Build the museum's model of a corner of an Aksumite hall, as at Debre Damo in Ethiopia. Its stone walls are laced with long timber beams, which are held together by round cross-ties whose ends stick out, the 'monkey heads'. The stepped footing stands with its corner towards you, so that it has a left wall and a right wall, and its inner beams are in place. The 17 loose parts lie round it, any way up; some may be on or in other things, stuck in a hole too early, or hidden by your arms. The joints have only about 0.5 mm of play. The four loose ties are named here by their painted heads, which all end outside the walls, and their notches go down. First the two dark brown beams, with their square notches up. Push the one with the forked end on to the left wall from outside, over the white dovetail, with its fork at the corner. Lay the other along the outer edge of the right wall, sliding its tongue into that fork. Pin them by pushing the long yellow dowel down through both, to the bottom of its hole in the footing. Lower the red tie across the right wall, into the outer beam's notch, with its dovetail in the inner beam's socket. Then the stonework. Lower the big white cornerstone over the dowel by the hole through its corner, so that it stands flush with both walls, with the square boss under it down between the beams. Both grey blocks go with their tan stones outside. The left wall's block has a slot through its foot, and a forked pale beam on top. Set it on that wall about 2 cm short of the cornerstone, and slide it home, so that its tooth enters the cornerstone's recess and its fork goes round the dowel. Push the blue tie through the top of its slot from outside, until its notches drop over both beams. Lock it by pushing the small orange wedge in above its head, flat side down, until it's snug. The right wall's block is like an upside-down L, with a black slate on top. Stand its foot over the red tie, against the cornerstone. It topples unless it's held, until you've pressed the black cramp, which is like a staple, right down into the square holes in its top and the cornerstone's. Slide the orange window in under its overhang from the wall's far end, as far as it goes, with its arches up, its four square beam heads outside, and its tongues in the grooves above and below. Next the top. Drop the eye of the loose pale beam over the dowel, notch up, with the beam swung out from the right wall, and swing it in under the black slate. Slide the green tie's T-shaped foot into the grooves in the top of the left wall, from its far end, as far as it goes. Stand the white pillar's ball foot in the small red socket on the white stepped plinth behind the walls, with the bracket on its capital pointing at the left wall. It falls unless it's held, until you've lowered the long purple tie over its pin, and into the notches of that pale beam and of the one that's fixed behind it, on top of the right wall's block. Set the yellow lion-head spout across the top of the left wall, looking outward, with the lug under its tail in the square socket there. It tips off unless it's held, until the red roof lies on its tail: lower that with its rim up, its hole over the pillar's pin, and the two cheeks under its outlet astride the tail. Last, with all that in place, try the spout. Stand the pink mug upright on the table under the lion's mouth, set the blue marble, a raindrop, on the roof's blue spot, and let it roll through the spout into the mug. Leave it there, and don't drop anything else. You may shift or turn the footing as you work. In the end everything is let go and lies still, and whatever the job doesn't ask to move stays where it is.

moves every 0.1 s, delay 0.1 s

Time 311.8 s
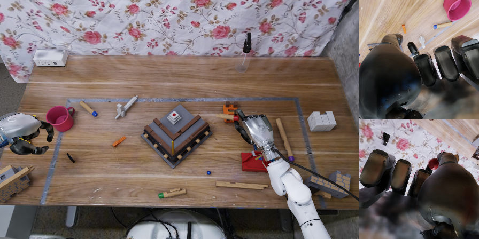C561 R552728379450555567493575434018e594697237 L400692339526597497509500600015e370658222

R470503483495508517490
R468504481494508517490
R469502481493509517490
R471501482493509516490
R471501483492509516490
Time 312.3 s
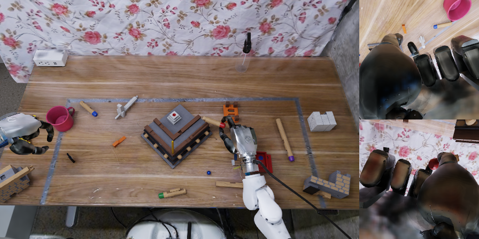C561 R538728372446546571462562431018e582705225 L400692339526597497509500600015e370658222

R471502483491510515490
R469501482490510514490
R469501482489510514490
R469501483489509513490
R470501484489509512490
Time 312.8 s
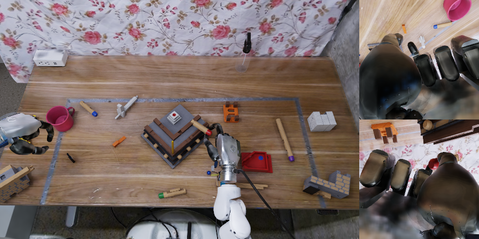C561 R525730365448546572437538432018e565710216 L400692339526597497509500600015e370658222

R480500489493505508490
R483503491495503505490
R487507492495503503490
R484507491496502503490
R487505493497502503490
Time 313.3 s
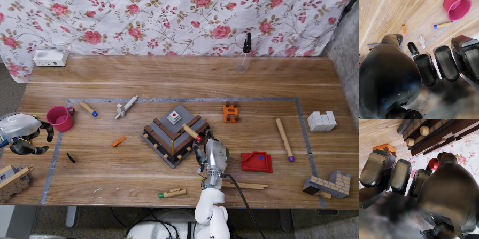C561 R517731361449548571430524433018e554711213 L400692339526597497509500600015e370658222

R490505494497502502490
R493504496
R496505498
R499508499
R499509499
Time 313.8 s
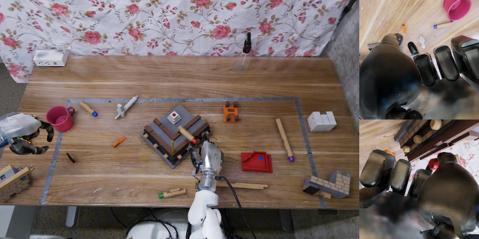C561 R514733360449549571428521434018e551710212 L400692339526597497509500600015e370658222

R500507499
R500506500
R500506500
R500505500
hold
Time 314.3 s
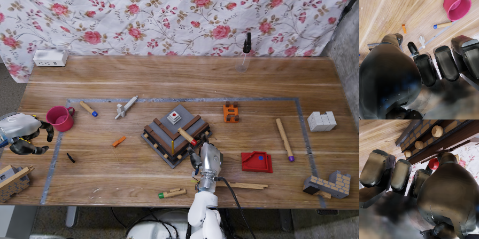C561 R514736360449549571428521434018e551710212 L400692339526597497509500600015e370658222

hold
hold
R499501500499501498490
R499501500498502495490
R497500499498502494490
R497500499498502494490
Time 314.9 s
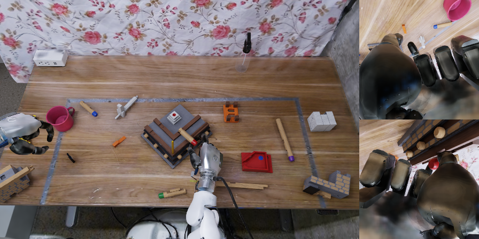C561 R514736360453553571428524435018e550710213 L400692339526597497509500600015e370658222

R498500499499502496490
hold
hold
hold
hold
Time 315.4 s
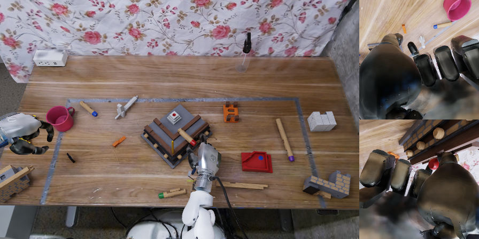C561 R514736359456555571428525436018e548710214 L400692339526597497509500600015e370658222

hold
hold
hold
R499500500502500499490
hold
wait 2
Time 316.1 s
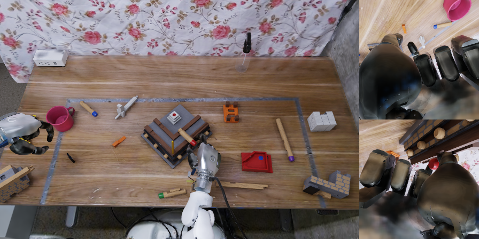C561 R514736359457554572428527436018e548710214 L400692339526597497509500600015e370658222

hold
R500501500
R500502500
R501505500
R501505500
R501505500
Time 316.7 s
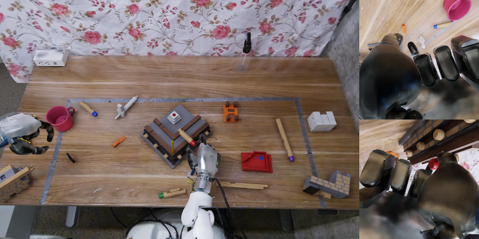C561 R513737359457554572428527436018e548710214 L400692339526597497509500600015e370658222

R501504500
R501504500
R500503500
R500503500
R500503500
R500502500
R500502499
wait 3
R500504499501500500490
R500506499502500501490
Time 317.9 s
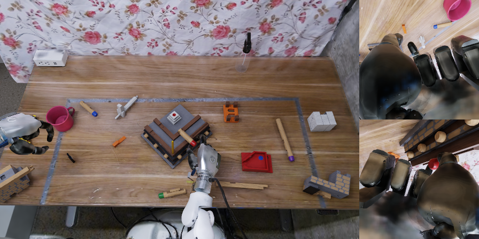C561 R514738360457553573428528437018e548710214 L400692339526597497509500600015e370658222

R500508499502500502490
R500509499503500502490
R500506499
hold
hold
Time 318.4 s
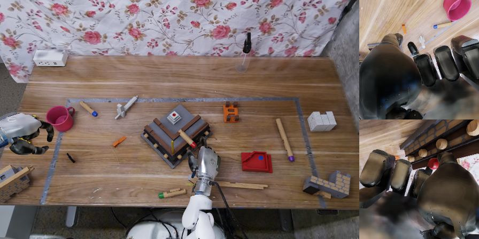C561 R514741359456550575427529438018e548710214 L400692339526597497509500600015e370658222

hold
R500500500500500500515
R500500500500500500515
R500500500500500500512
hold
R502495498
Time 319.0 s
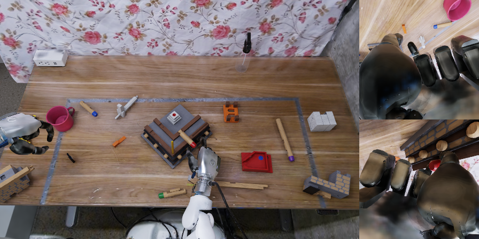C561 R514742359456550574427528438026e549710213 L400692339526597497509500600015e370658222

R503493496
R505489494
R506486492
R507483490
R508482488
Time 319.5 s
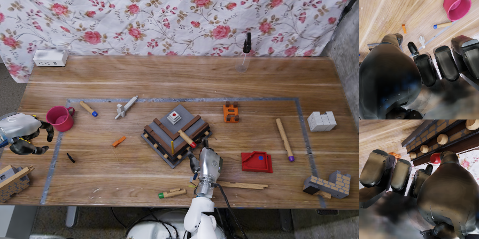C561 R516737356456550574427528438026e550710210 L400692339526597497509500600015e370658222

R506488493
R503494497
R501498500
hold
hold
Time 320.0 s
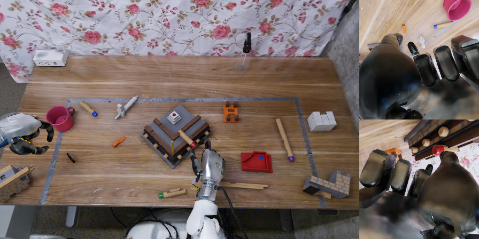C561 R517734354456550575427528438026e552710207 L400692339526597497509500600015e370658222

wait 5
R515497502498499497540
R529495504496498494540
R533493505498499494527
R532496507497499491510
R534500509494498488505
